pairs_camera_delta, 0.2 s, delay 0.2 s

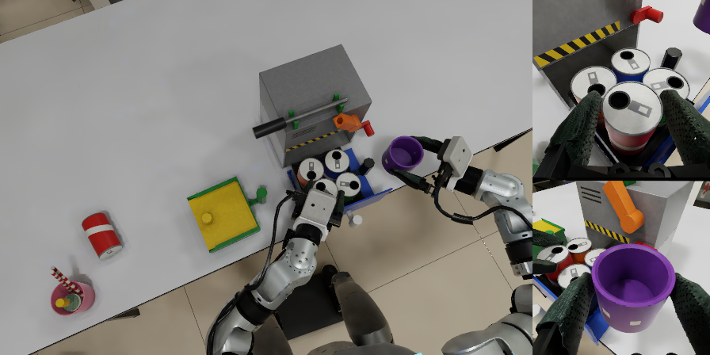R 265 -41 748, -81 -38 44, 52 -82 25, 64. L 117 27 780, 33 -69 64, 93 34 -11, 52. Camera 869, 0 -29 -96

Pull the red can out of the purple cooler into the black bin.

R: position x=+0 y=+0 z=+0 grip=-41 | L: position x=-1 y=+1 z=+1 rotation rx=+0.0 ry=+0.1 rz=+0.1 grip=-36
